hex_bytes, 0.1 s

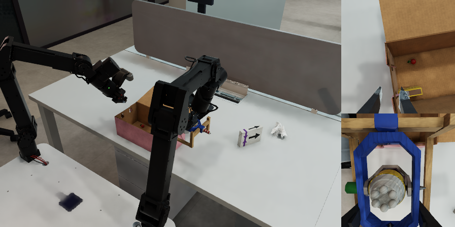R 76 658 875, -24 96 18, 60 0 80, 60. L -197 678 1066, 42 80 43, 68 4 -73, 21. Camera 833, 0 57 82, 100 0 0

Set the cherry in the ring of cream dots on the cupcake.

80080080080080080073883485C83689B7DE760C09
